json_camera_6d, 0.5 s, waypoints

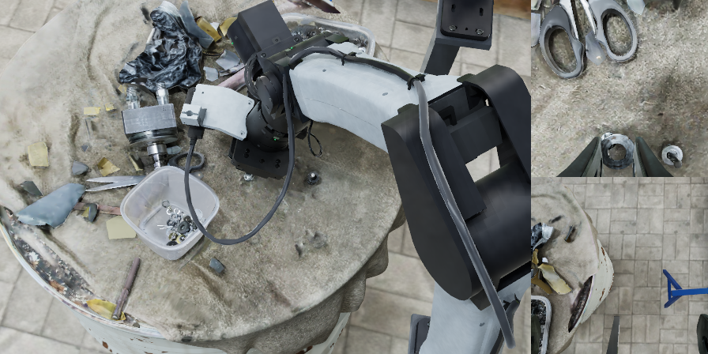R 40 -506 766, -49 30 82, 19 -88 43, 98. L -26 -26 843, -33 33 88, 19 -90 40, 22. Camera 792, 0 -43 -90
{"right": {"position": [0.040, -0.506, 0.766], "rotation": [-0.853, -0.364, -0.373, 0.187, -0.882, 0.433], "gripper": 0.098}, "left": {"position": [-0.026, -0.026, 0.843], "rotation": [-0.924, -0.301, -0.238, 0.187, -0.895, 0.405], "gripper": 0.022}}

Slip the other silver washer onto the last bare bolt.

{"right": {"position": [0.040, -0.506, 0.766], "rotation": [-0.853, -0.364, -0.373, 0.187, -0.881, 0.434], "gripper": 0.098}, "left": {"position": [-0.024, -0.015, 0.852], "rotation": [-0.929, -0.296, -0.220, 0.180, -0.885, 0.430], "gripper": 0.018}}
